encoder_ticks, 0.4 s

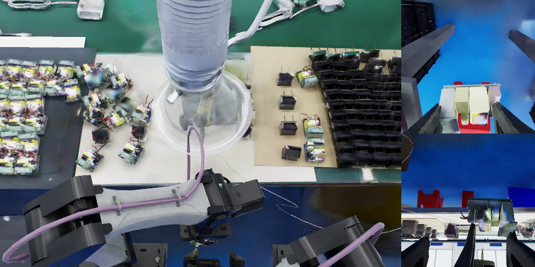R joints 113 103 61 -70 37 -58, 6 17 79, 67 -4 -74, 4 100 -1, 68. L joints -71 82 46 -59 1 -76, 61 44 58, -5 8 -100, 9 -99 -8, 42. Camera -86 44 909, 41 0 -91, 1 -100 0
3331,3218,2748,1249,2470,1392,68,1242,2981,2575,1371,2060,1182,42

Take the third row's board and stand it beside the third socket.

3339,3215,2752,1241,2494,1380,68,1227,2977,2596,1394,2049,1221,31
